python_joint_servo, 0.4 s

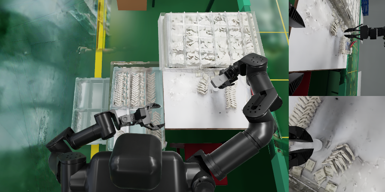R joints 53 -131 -17 -63 -22 -36 56, 482 -477 476, 0 0 -100, 87 50 0, 15. L joints -23 37 -54 -135 34 38 -10, 295 -142 493, 20 -93 -31, -98 -21 0, 94. Camera 60 -18 1526, 32 -1 -95, 0 -100 1
right.servo_j([0.928, -2.281, -0.294, -1.108, -0.387, -0.626, 0.971])
right.gripper.move(0.015)
left.servo_j([-0.393, 0.643, -0.941, -2.352, 0.598, 0.661, -0.175])
left.gripper.move(0.094)

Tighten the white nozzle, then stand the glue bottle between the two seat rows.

right.servo_j([0.939, -2.286, -0.299, -1.095, -0.388, -0.632, 0.971])
right.gripper.move(0.000)
